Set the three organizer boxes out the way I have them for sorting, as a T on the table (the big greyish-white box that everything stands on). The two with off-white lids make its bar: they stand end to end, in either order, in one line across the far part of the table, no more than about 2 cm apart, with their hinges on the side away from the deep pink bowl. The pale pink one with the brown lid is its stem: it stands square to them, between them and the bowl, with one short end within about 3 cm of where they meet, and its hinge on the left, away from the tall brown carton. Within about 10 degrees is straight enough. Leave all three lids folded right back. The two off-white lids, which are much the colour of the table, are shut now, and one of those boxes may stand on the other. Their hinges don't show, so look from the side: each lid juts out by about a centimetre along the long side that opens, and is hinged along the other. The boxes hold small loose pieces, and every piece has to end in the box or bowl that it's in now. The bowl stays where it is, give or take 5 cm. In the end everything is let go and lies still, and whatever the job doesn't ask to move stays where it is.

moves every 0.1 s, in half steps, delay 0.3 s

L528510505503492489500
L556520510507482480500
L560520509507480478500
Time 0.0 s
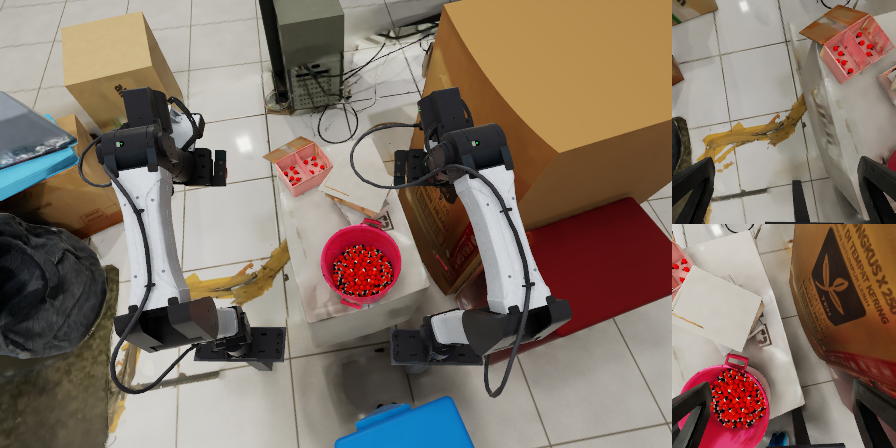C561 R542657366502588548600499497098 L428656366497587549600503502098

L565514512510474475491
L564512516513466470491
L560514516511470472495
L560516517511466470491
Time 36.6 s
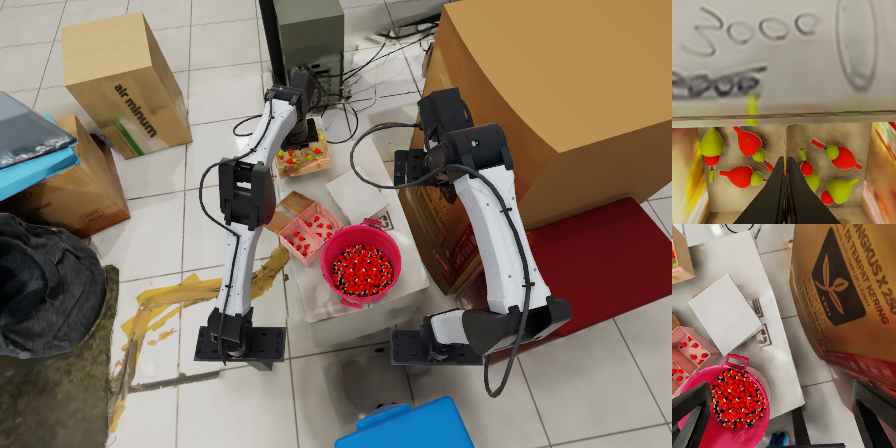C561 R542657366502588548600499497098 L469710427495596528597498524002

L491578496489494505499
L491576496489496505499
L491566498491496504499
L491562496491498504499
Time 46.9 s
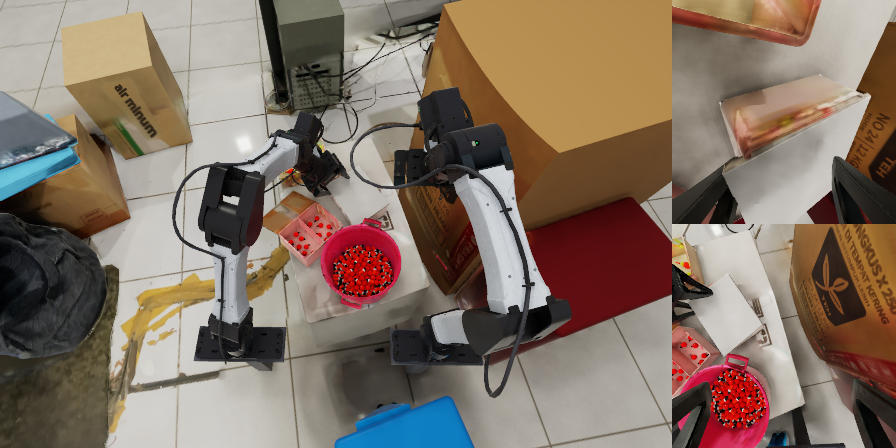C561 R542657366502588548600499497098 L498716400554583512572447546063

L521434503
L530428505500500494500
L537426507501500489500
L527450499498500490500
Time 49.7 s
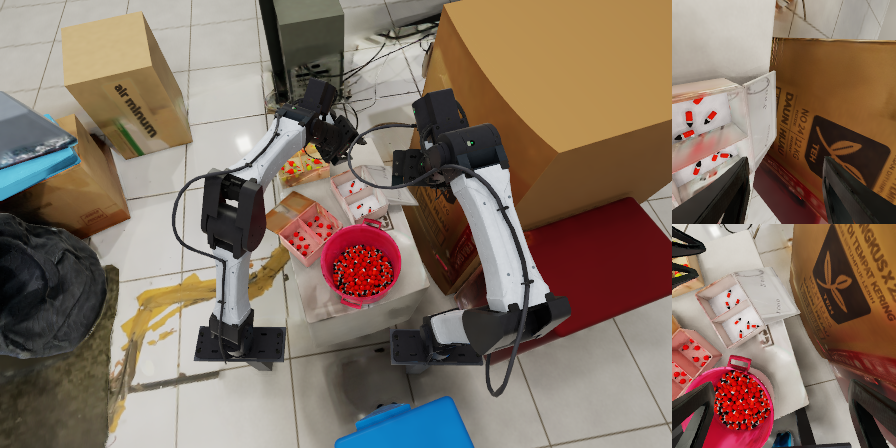C561 R539659367503588547600501493094 L507690408560575528565434537051

R468548535501538504492 L406478450507500519500
R476544529499532502500 L421480458506500515500
R477544531500532502485 L423476456506500517500
R477544531500534502486 L420478455506500517500
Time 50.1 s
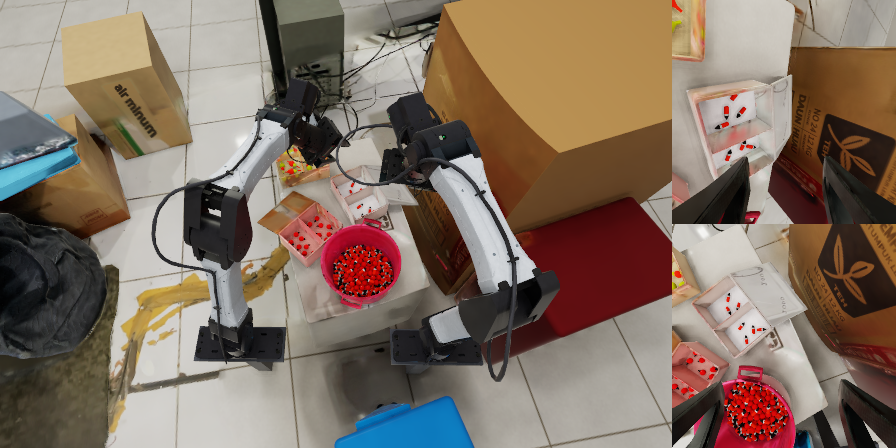C561 R534666371506590544598502481080 L497686404554578531569437537051

R469554533500538500492 L408482447505498519500
R476548527498532500500 L422482454504500515500
R478550526500532498486 L422482454504500517500
R478548528501534498486 L422484452504502517500
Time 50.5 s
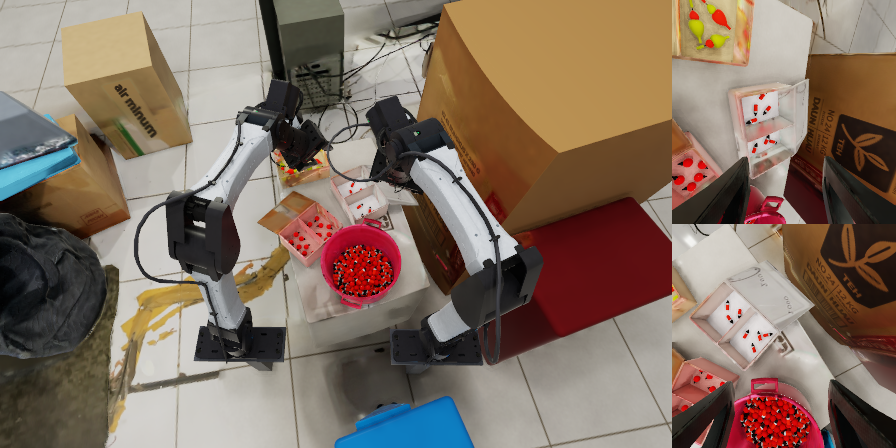C561 R529673375511591541594504467066 L486683399549581534572441536051

R473556530500536498492 L409488443503500520500
R477546524500530498500 L425488451502500516500
R478544526501532498486 L425486451503500518500
R475538529506534499486 L424488447503502518500
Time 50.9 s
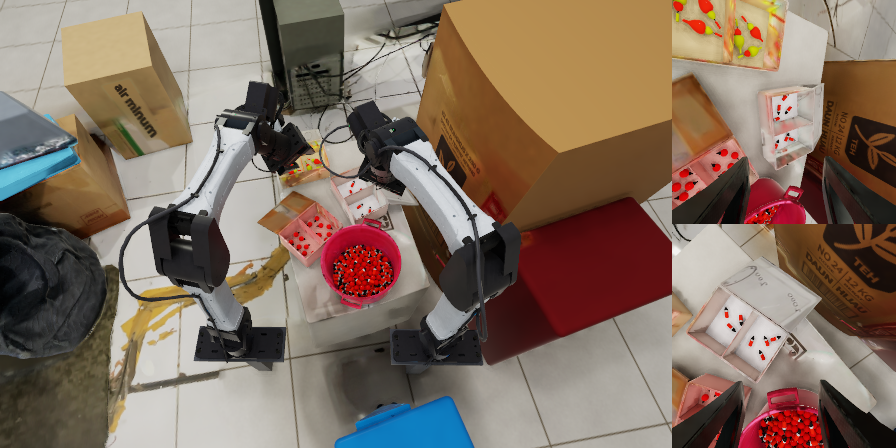C561 R525681379516592537589503454052 L475681395542583536575446537051

R468544535505536497492 L411490442501500520500
R476538527503530497500 L427490449502500516500
R478540526503532497491 L429490448503502518500
R478540526505534495492 L428494444501502518500
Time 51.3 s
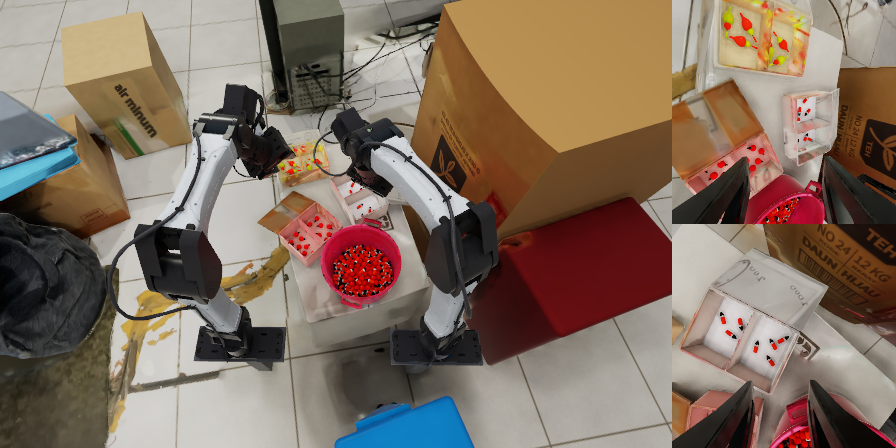C561 R520689383521592532581502442039 L464678390536585538578450537051

R471548532504536493495 L414494440501502520500
R479544522502528493500 L431494448500502516500
R484548517500530492500 L433494447500504516500
R484546517500532492500 L430496446501504518500
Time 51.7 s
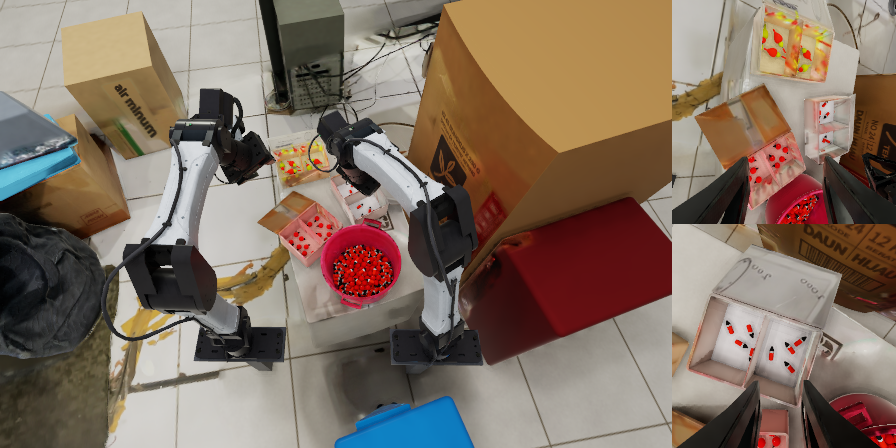C561 R515697388525592530572503431031 L453676385528587541581456538051

R477552524501534489500 L421494442501502518500
R483548513499528488500 L437494446500502516500
R498532499497520488500 L448494451500504515500
R510508491497512488500 L457500455499506513500
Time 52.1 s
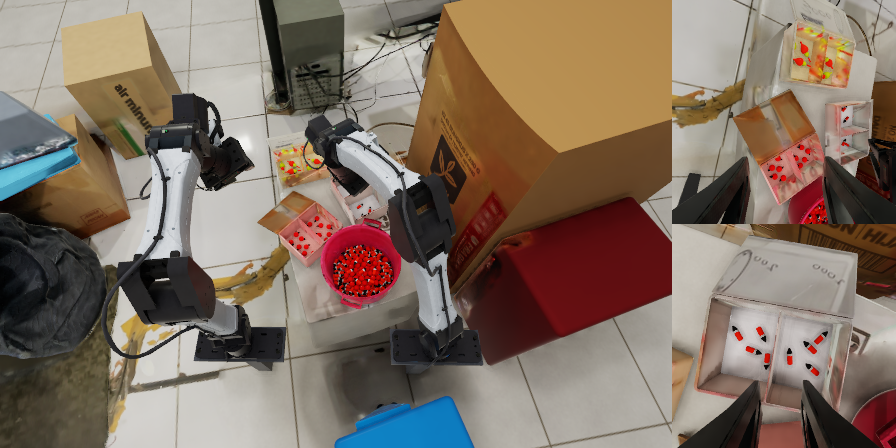C561 R509705393528592526561504421030 L441674380521588542583461540051

R514496490499506490500 L458500457499504513500
R514496492498504490500 L463498460499504511500
R514500490497502488500 L472498464499504511500
R514500490497502488500 L477500467498504509500
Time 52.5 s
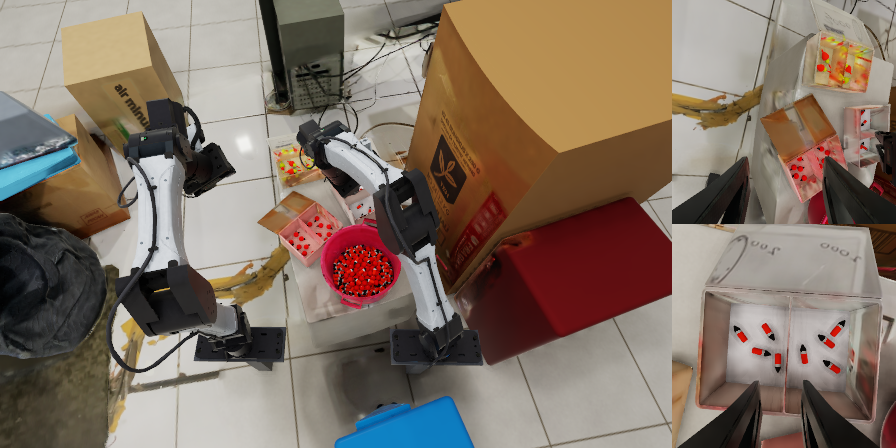C561 R507710395531592523554503416030 L432673375515589543585466540051

R511500493498500490500 L480498470500504508500
R507502494498500492500 L480496472501502506500
R503504497 L482496472501502506500
R501504498 L482498472
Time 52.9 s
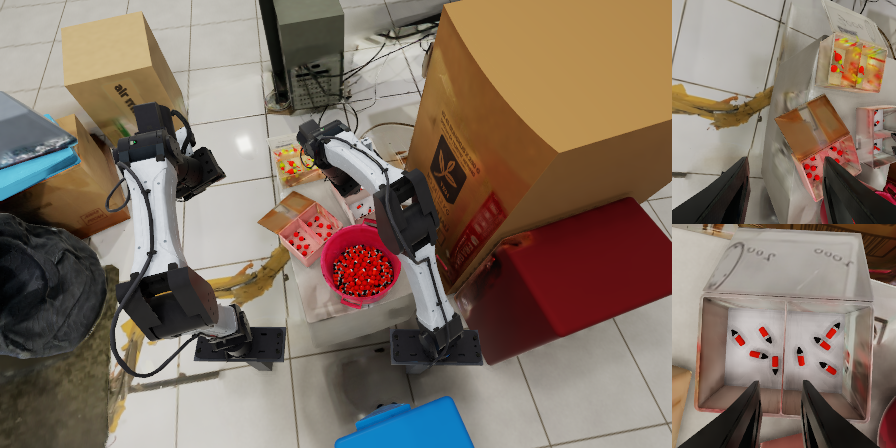C561 R508710394534591523553502415030 L427673373512590543586470540051

L489498474
L494500477
L501500479
L501498481
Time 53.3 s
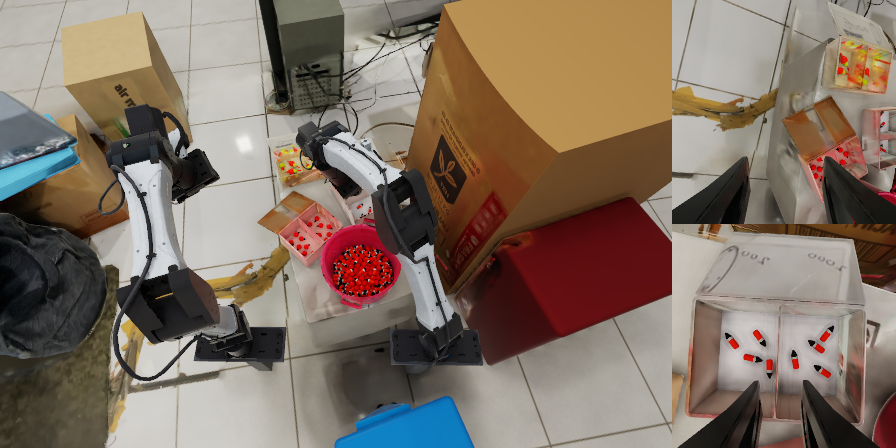C561 R509710394536591522553499415030 L424672371509590543587471541051

L501498481
L501498481
L502500483
L503502489
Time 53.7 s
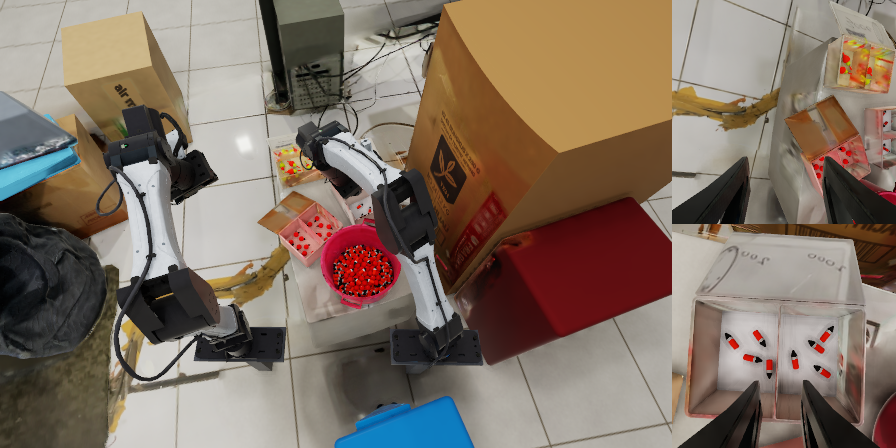C561 R509710394537590522553499415030 L424672371509590543587472540051

L503504495
hold
hold
hold
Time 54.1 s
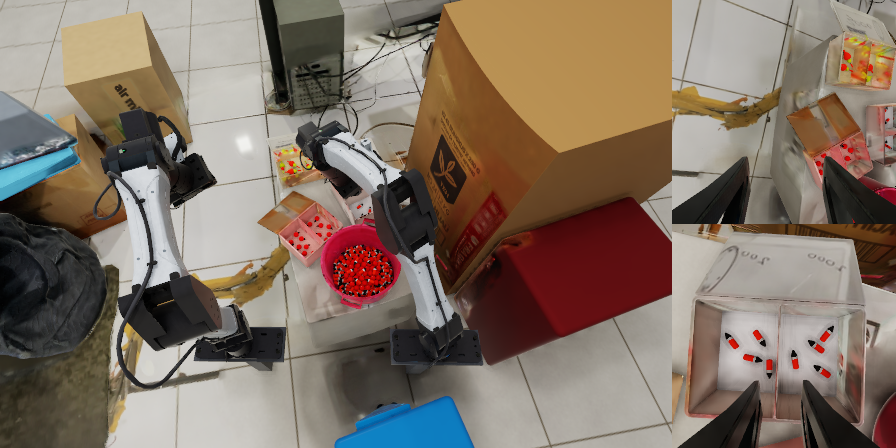C561 R509710393536590522553499415030 L424672369509590543588472540051

hold
R504518507500504502500
R509534512500508502500
R514546515500510502500
R516554512498510500500
R517544510496508499500
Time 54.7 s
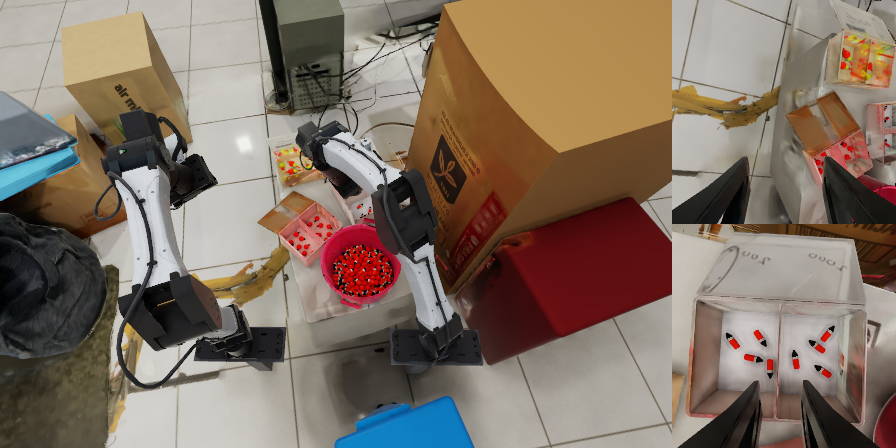C561 R508710394536590523553500415030 L424672368509590543588472539051

R515536511498508500494
R514532507498506500494
R514530505
R515534502
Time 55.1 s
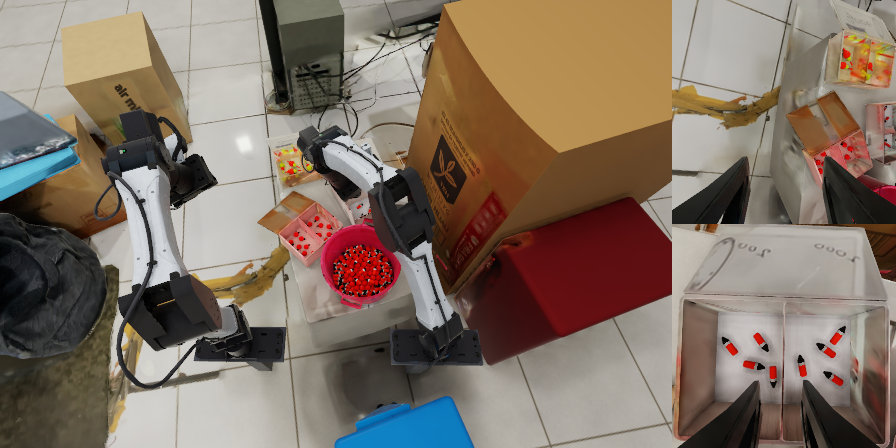C561 R509716395537590522551500414029 L424672368509590543588472539051

R517534502
R517534504
R515530502
R513524503
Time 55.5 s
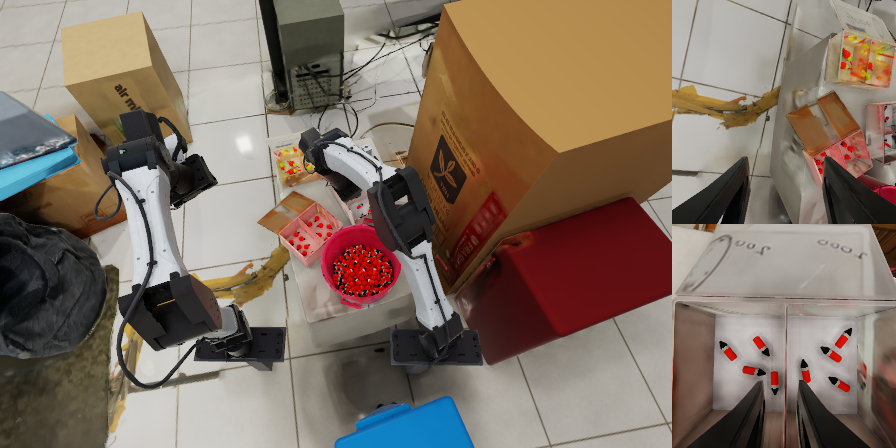C561 R509718396537590522550501413025 L424672368509590543588472539051

R513520501
R512518499
R512516499
R512514499
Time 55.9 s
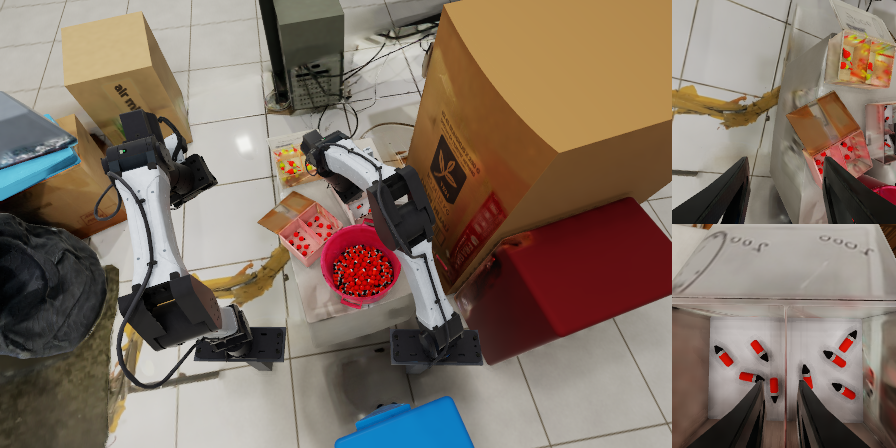C561 R510720396536590522549501413025 L424672368509590543588472539051

R506510499
R501504498
hold
hold
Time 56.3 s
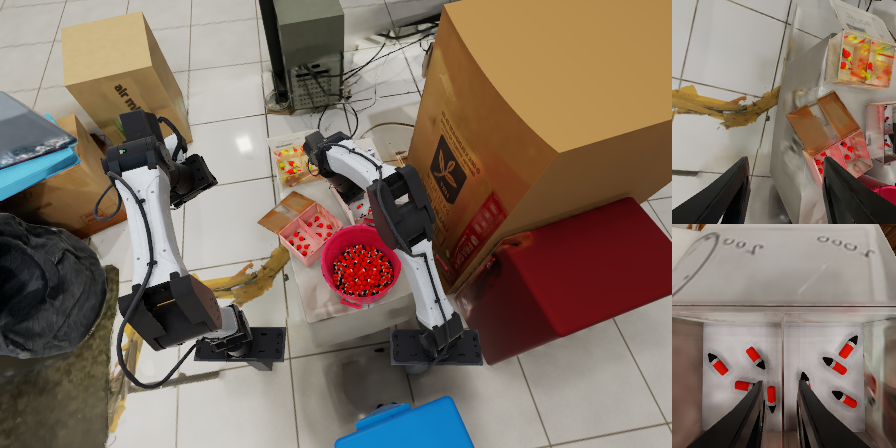C561 R511722397537590521548500412025 L424672368509590543588472539051

hold
hold
R498498499500498502476
R498498500500500500476
R498498500500500500491
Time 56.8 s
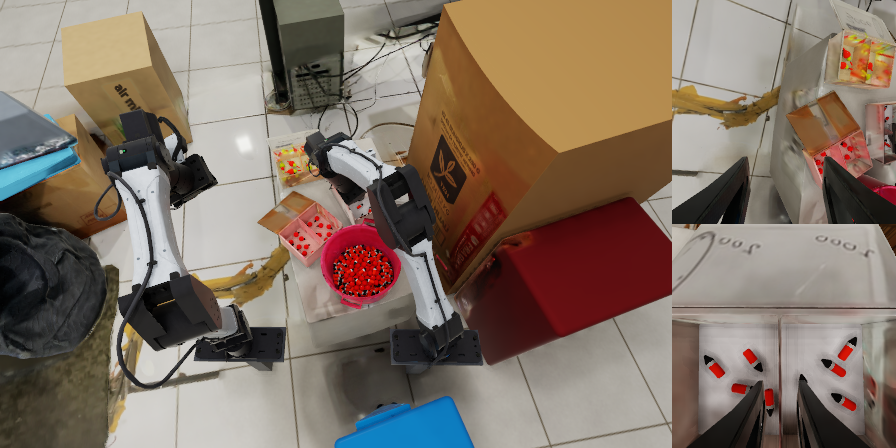C561 R512722396537591520548500412025 L424672368509590543588472539051

hold
hold
hold
R498478500
